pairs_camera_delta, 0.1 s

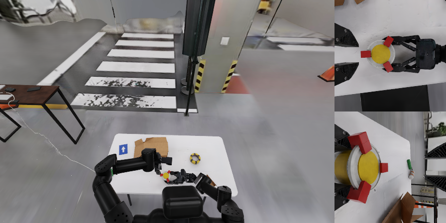R -14 580 1224, -95 12 30, 13 -71 69, 58. L -62 482 1132, 15 71 68, -13 70 -70, 31. Camera 1299, 2 -70 -71

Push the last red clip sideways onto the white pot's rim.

R: position x=-18 y=-5 z=-12 rotation rx=+0.1 ry=-0.7 rz=-0.5 grip=-13 | L: position x=+2 y=-31 z=-22 rotation rx=-0.7 ry=+2.9 rz=-2.2 grip=-5
